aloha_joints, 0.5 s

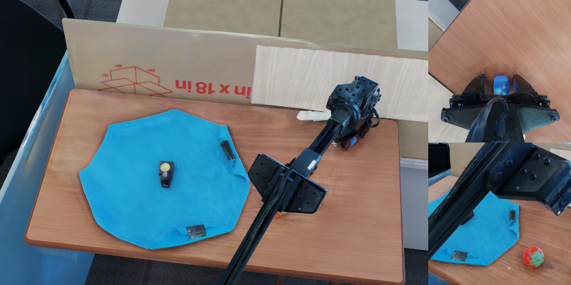R joints -28 52 -41 -1 77 -73, 422 -232 15, 2 -3 -100, -71 71 -4, 35. Camera -196 -40 965, 52 6 -85, 12 -99 0
[-0.490, 0.914, -0.722, -0.013, 1.340, -1.282, 0.70]

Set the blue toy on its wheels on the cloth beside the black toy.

[-0.485, 0.936, -0.752, -0.005, 1.362, -1.285, 0.00]
